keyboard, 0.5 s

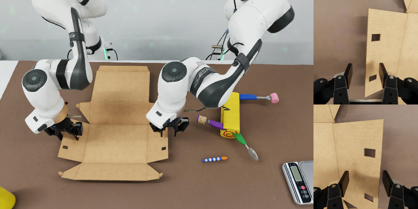R -342 855 468, 0 100 0, -100 0 1, 62. L 46 824 469, -1 100 1, -100 -1 -2, 49. Camera 896, 0 81 59, 100 0 0

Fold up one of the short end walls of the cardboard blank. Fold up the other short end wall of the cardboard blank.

R> x1 L> a7 f19
